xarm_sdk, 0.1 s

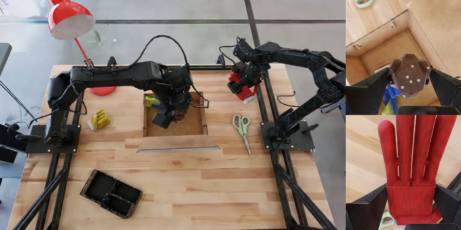R 210 -330 58, -3 -1 -100, 45 -89 -1, 60. L 53 -27 148, -15 -37 -92, -87 49 -6, 56. Camera -253 8 834, 40 -2 -92, -2 -100 1
right.set_servo_cartesian([209.5, -329.8, 58.0, -179.6, 1.4, 26.9])
right.set_gripper_position(640)
left.set_servo_cartesian([53.4, -26.6, 148.1, -176.3, -23.5, -121.1])
left.set_gripper_position(594)

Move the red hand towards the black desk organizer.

right.set_servo_cartesian([209.6, -329.8, 58.1, -179.7, 1.3, 26.9])
right.set_gripper_position(208)
left.set_servo_cartesian([65.5, -73.8, 132.2, -172.8, -26.1, -127.9])
left.set_gripper_position(545)
